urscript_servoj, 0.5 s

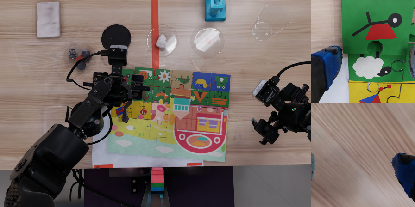R joints 27 71 -67 86 47 23 -27, 226 -266 77, 21 23 -95, 76 -64 1, 66. L joints -27 -16 51 63 -41 29 56, 308 92 22, 24 -2 -97, -9 -100 0, 56. Camera 160 3 848, 11 0 -99, -2 -100 0
servoj([0.4626, 1.2400, -1.1744, 1.5000, 0.8188, 0.4089, -0.4733]) # right
rq_move(76) # right
servoj([-0.4683, -0.2856, 0.8840, 1.0996, -0.7175, 0.4990, 0.9738]) # left
rq_move(105) # left

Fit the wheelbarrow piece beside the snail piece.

servoj([-0.4617, -0.2641, 0.8336, 1.0901, -0.6727, 0.4714, 0.9943]) # left
rq_move(115) # left
